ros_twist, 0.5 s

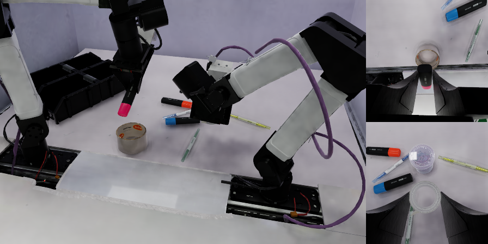R 212 -127 75, 89 1 -46, -2 -100 -7, 54. L 154 79 169, 33 -1 -94, -9 -100 -2, 26. Camera -554 -204 571, 81 17 -57, 21 -98 0

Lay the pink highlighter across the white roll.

right_twist: {linear: {x: -0.137, y: 0.157, z: -0.049}, angular: {x: -0.04, y: -0.01, z: 1.09}}
right_gripper: {position: 0.012}
left_twist: {linear: {x: 0.071, y: -0.046, z: -0.087}, angular: {x: -0.11, y: 0.52, z: 0.97}}
left_gripper: {position: 0.000}
